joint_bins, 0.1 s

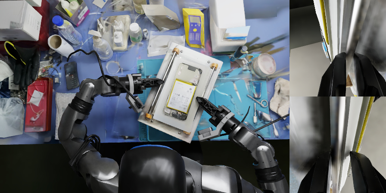R joints 26 -52 -18 -38 -42 -35 12, 204 -127 150, 67 66 -34, 15 32 93, 18. L joints -53 53 -37 6 36 -58 -13, 266 -6 148, 9 -94 -33, 12 34 -93, 8. Camera 145 -12 847, 11 8 -99, -3 -100 -8

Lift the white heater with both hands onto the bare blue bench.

112 123 141 130 130 129 132 0 146 143 139 115 126 135 132 0
